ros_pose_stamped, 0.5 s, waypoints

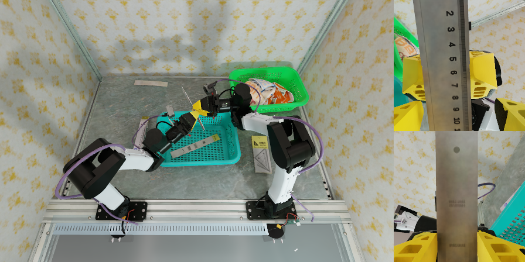R 347 4 235, -12 99 3, 35 7 -94, 34. L 312 4 229, 64 -74 21, -37 -6 93, 60. Camera -112 3 855, 50 -1 -87, 0 -100 0
right_pose: {position: {x: 0.3471, y: 0.0041, z: 0.2346}, orientation: {x: -0.677, y: -0.166, z: -0.086, w: 0.712}}
right_gripper: {position: 0.0341}
left_pose: {position: {x: 0.3115, y: 0.0041, z: 0.2291}, orientation: {x: 0.618, y: 0.122, z: 0.383, w: 0.675}}
left_gripper: {position: 0.0604}

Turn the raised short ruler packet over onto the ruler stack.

right_pose: {position: {x: 0.3471, y: 0.0041, z: 0.2346}, orientation: {x: -0.677, y: -0.167, z: -0.086, w: 0.712}}
right_gripper: {position: 0.0287}
left_pose: {position: {x: 0.3140, y: 0.0051, z: 0.2229}, orientation: {x: 0.627, y: 0.128, z: 0.382, w: 0.667}}
left_gripper: {position: 0.0595}
